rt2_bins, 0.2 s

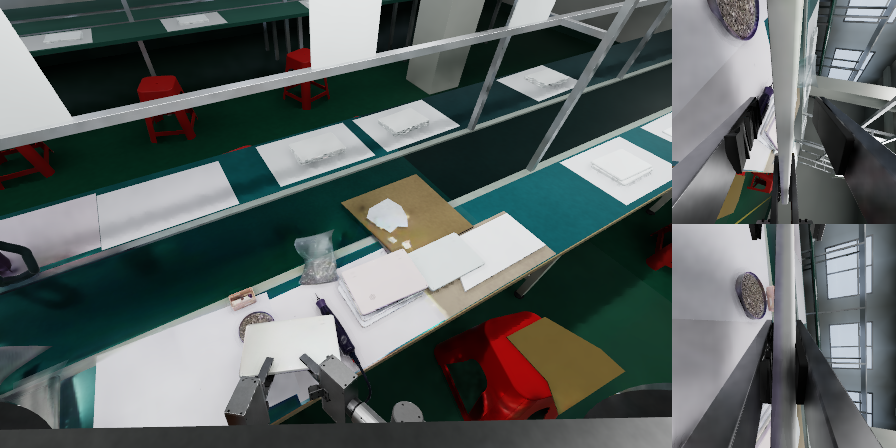R 340 52 158, 68 67 -28, 34 5 94, 10. L 322 142 162, 92 -21 -33, 34 5 94, 39. Base. Camera 60 -2 1017, 66 -3 -75, -2 -100 2

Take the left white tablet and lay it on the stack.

0 134 129 128 128 128 128 255 121 127 132 128 128 128 154 128 128 128
